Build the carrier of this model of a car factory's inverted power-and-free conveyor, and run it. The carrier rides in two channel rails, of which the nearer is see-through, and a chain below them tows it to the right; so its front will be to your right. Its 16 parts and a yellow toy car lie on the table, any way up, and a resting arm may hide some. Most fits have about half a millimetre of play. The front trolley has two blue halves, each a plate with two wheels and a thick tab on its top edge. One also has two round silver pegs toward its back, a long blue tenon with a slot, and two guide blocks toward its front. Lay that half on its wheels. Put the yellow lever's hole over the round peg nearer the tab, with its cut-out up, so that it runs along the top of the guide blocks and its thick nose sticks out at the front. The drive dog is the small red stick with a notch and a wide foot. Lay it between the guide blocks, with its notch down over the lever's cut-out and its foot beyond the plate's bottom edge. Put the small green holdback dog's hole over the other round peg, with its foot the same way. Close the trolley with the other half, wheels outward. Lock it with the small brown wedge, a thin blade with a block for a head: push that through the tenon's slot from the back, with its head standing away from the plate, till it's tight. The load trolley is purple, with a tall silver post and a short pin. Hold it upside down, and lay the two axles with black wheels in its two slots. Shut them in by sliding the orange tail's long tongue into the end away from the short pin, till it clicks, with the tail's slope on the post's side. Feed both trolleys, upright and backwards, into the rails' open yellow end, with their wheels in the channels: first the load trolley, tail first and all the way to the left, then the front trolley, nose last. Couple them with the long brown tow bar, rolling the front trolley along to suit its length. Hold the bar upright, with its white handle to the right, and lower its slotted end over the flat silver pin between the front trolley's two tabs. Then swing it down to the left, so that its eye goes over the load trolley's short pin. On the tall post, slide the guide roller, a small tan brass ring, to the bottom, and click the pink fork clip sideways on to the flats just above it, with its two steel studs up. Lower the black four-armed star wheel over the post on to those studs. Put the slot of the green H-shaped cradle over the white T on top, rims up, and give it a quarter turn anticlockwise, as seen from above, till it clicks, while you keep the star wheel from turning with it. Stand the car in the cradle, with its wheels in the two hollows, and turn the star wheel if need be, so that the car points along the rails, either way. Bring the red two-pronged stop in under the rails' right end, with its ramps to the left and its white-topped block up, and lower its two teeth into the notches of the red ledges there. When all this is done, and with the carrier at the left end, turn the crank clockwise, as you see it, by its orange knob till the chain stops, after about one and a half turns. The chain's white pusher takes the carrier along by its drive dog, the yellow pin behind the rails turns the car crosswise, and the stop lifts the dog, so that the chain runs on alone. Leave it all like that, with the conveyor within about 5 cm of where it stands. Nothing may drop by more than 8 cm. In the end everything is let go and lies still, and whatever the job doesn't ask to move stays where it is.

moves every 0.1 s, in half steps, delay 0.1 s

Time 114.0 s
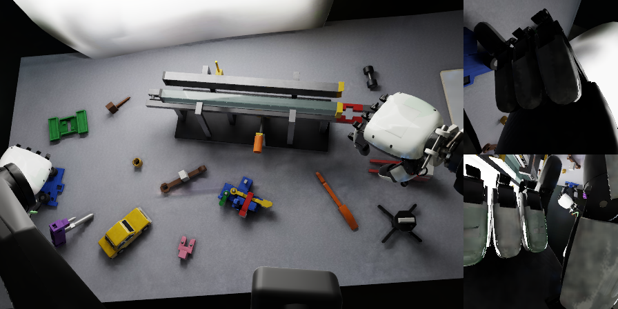C572 R542670298443571459562506422030 L362706302494600501518500598020

L519448520
L507472512
L498492501
L499500496
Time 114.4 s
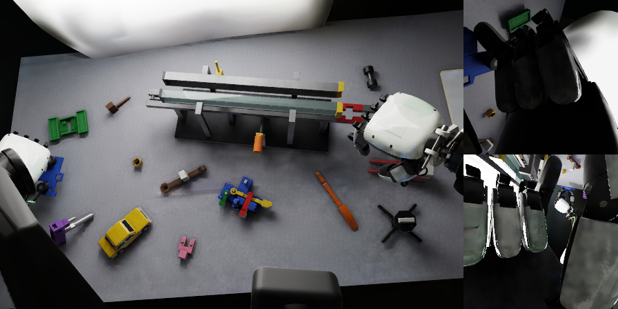C572 R542670298443571459562506422030 L364699305494600503519499598020

hold
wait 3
L523492502500510500490
L545486502500520500490
L567480503502528499490
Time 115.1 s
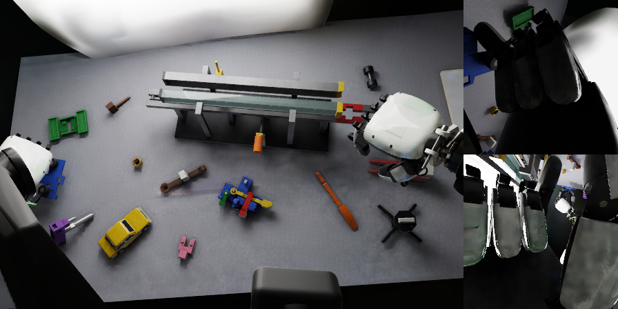C572 R542670298443571459562506422030 L368699304493600501525500597020

L575478503502532499490
L562484504503526497490
L561484502503524497490
L570484500502528499490
